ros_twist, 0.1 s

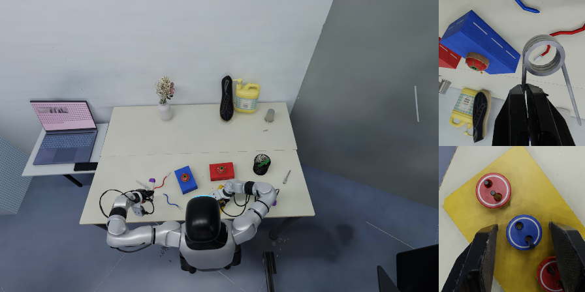R 207 -44 17, -22 45 -87, 91 41 -2, 36. L 241 276 129, 51 -43 -74, 32 90 -30, 2. Camera -195 -49 1213, 54 -1 -84, -5 -100 -1

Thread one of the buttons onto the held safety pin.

right_twist: {linear: {x: 0.000, y: 0.000, z: 0.000}, angular: {x: 0.00, y: 0.00, z: 0.00}}
right_gripper: {position: 0.036}
left_twist: {linear: {x: 0.011, y: -0.054, z: 0.010}, angular: {x: -0.15, y: -0.38, z: -0.56}}
left_gripper: {position: 0.000}
